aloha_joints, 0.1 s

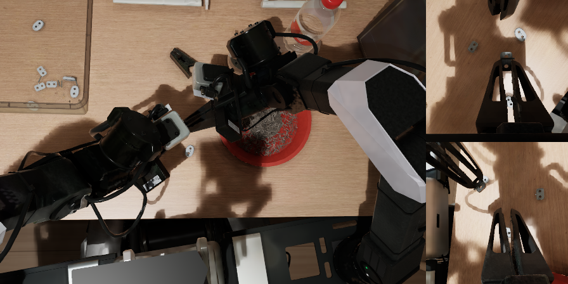R joints 26 116 -55 6 53 -39, 259 -56 94, -20 82 -54, 89 -8 -44, 6. L joints -55 110 -55 -2 4 11, 228 -3 104, 24 -47 -85, -89 -45 0, 8. Camera 149 -19 850, 10 -9 -99, -14 -99 8
[-0.965, 1.916, -0.953, -0.038, 0.069, 0.188, 0.08, 0.457, 2.023, -0.967, 0.108, 0.927, -0.674, 0.06]

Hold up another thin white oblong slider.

[-0.912, 1.850, -0.934, 0.012, 0.020, 0.256, 0.03, 0.489, 1.910, -0.741, -0.191, 0.782, -0.454, 0.05]
